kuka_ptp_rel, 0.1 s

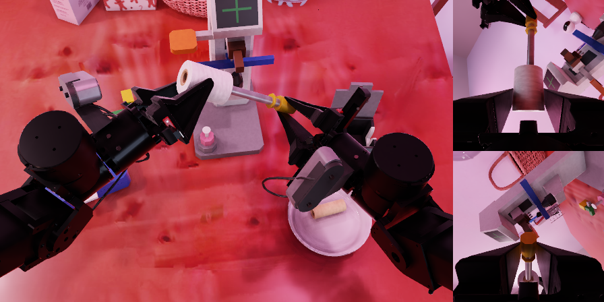R joints 29 78 30 45 -8 -53, 346 -80 213, 78 62 -7, -42 44 -79, 20. L joints -33 77 38 46 16 -41, 328 40 285, 66 -75 11, 63 46 -62, 42. Camera 0 0 711, 48 1 -88, 2 -100 0

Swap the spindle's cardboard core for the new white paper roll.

R: GRIP(0.0)
L: PTP_REL {A1 -0.80, A2 1.36, A3 0.12, A4 1.21, A5 -0.87, A6 0.10}
L: GRIP(0.0)
